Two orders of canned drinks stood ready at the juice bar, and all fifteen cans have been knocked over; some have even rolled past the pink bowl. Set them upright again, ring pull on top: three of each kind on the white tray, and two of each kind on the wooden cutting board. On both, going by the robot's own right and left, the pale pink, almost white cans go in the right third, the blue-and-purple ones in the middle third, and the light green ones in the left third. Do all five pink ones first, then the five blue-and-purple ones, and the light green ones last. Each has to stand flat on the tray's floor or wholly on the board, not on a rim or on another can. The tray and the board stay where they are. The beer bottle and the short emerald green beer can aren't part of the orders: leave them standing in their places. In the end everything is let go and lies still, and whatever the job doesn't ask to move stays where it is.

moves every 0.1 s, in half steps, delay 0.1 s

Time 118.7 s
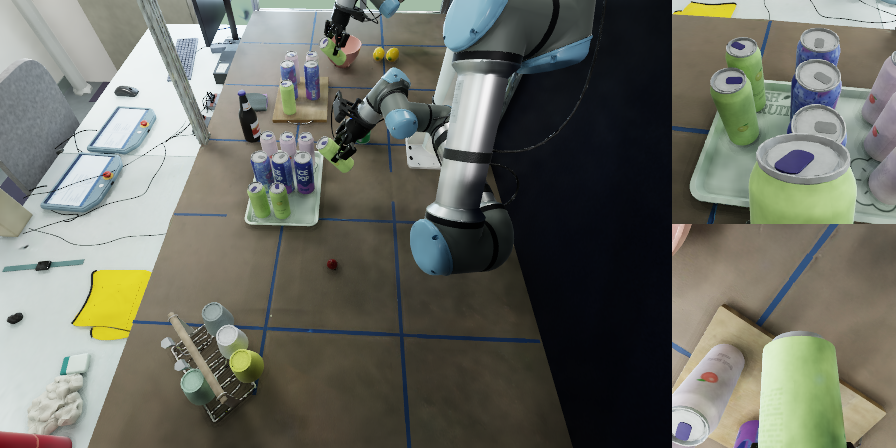C555 R492698610465592482553503415058 L494701459439579496493500600058

R451502332467570572490 L410514356497516575490
R447506332473568573490 L406520359499514570490
R433524346481562568490 L399540389500512564490
R422538361486556566490 L393558416500510558490
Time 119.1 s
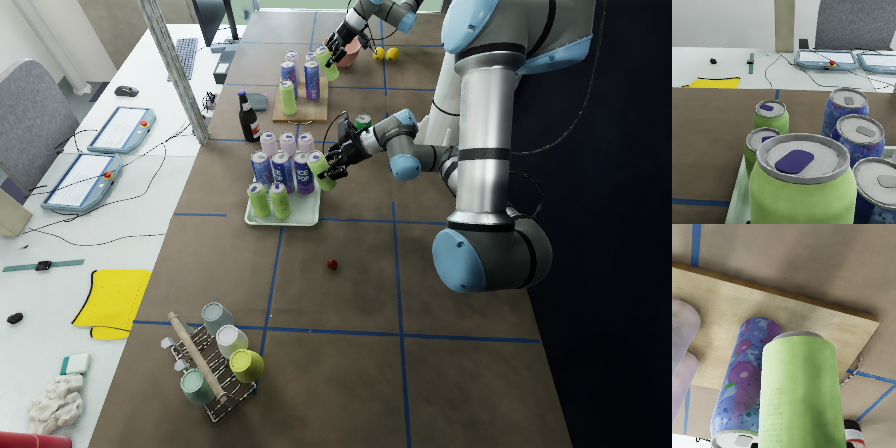C555 R486699591435575486524502403058 L483703443417556501500499600058

R409568396490548557490 L399584450501508548490
R398594428495540551490 L403604473500506540490
R415612456496530539490 L428610487501504528490
R433622474499522528490 L449610493500504520490
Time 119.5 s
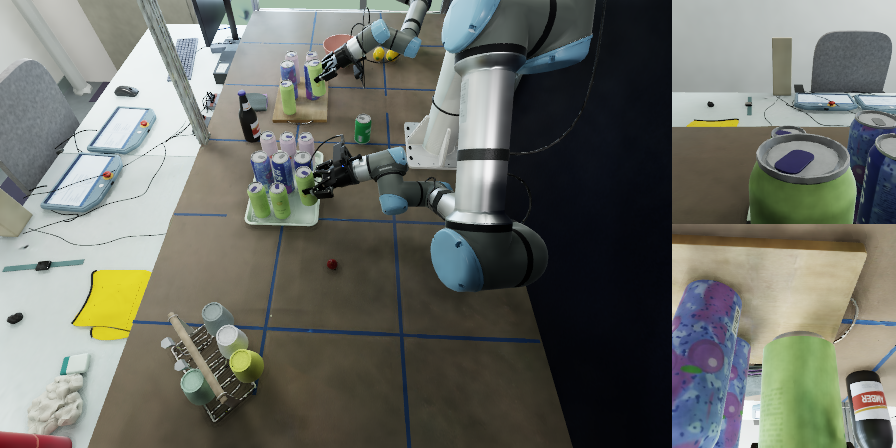C555 R475706577417556499502501400058 L471712436407538504504499600058

R458610486500512518490 L469594495499502512490
R477594492499508510490 L483578496499500508490
R489572495498504504490 L494560497
R496554496 L498546498
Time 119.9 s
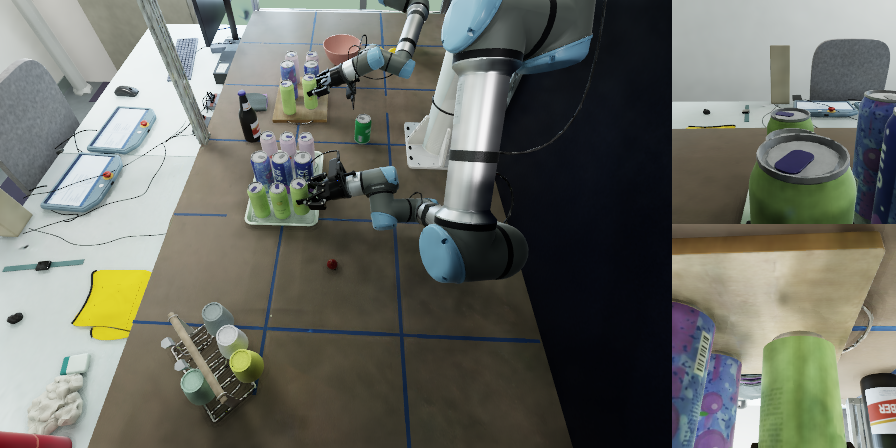C555 R469720575412548505495501400058 L466724435405531505505500600058

R500536496 L500532498
R500522496 L502520498
R500512496 L502512498
R502506496 L502506498
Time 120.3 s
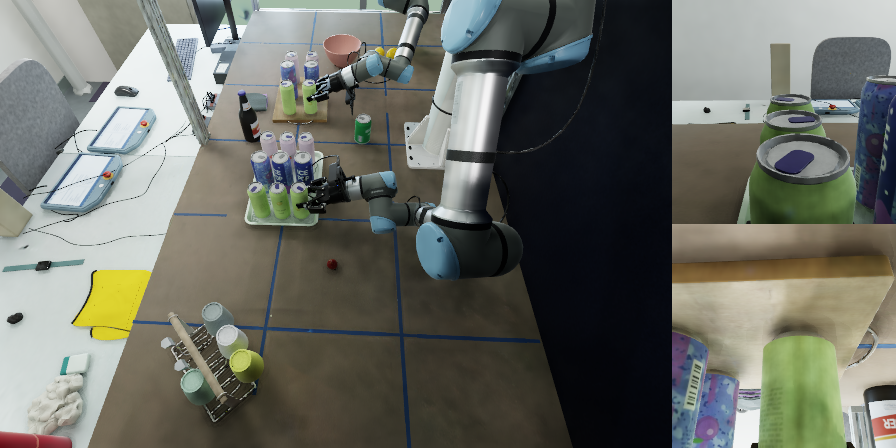C555 R468725575412548505494500400058 L465728435405531505505500600058

R502502498 L502504498
hold
hold
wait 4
R500498500500500500530 L500500500500500498530
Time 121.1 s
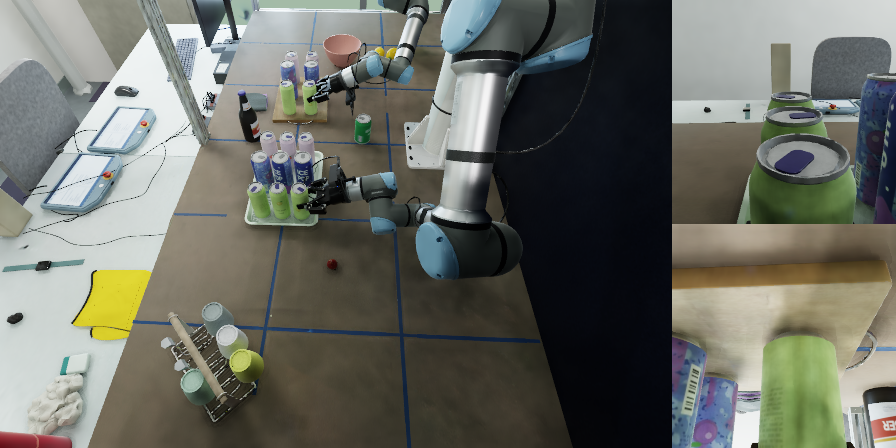C555 R468726575412548505494500400058 L466729435405531505505500600058

R498498500500500500530 L500498500500500498530
R498498500500500500530 L500500500500500498530
R498498500500500500530 L500498500500500500530
R516484498500500500524 L518486498500500500529
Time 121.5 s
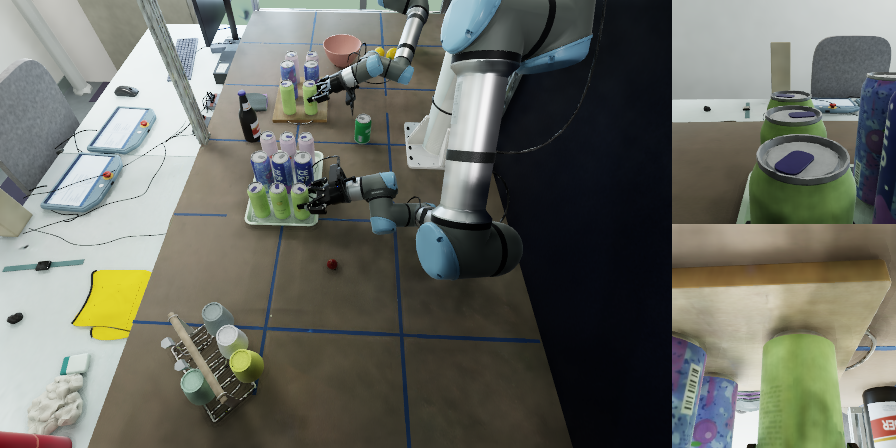C555 R468725575412547505494500400072 L466729435405531505505500600067

R532470499502500500507 L536476496500500500513
R564440498 L572450495
R594414497 L602428496
R596398497 L606410496
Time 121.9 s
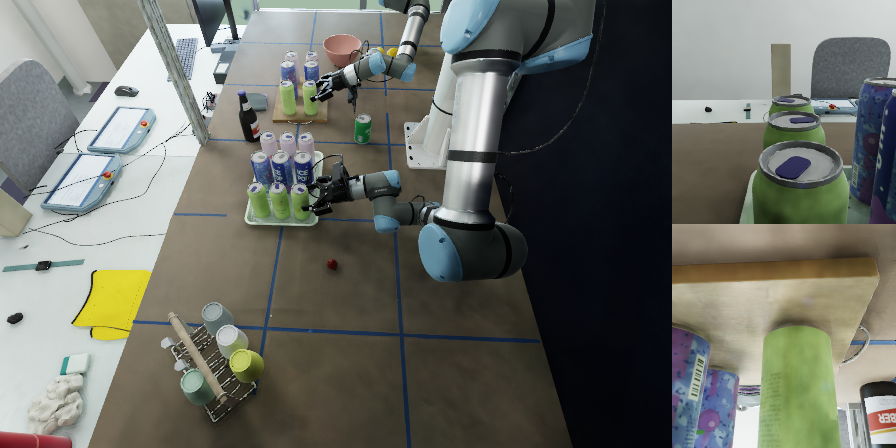C555 R472722575412547505494500400088 L470726435405531505505500600088

R590390497 L602400496
R570406499 L578412496
R552424499 L558428498
R534450501 L536452498
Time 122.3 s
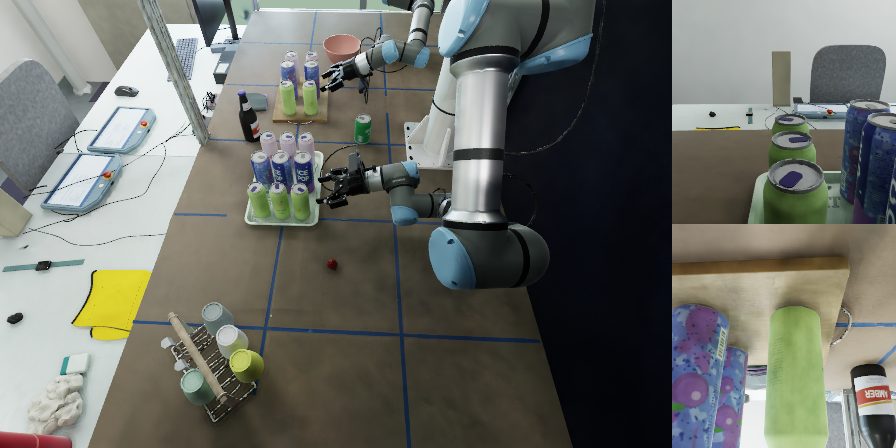C555 R482709574412547505494500400088 L482715434405531505505500600088

R520470500 L522472500
R510486501 L512486499
R506494501 L506494499
L504498500
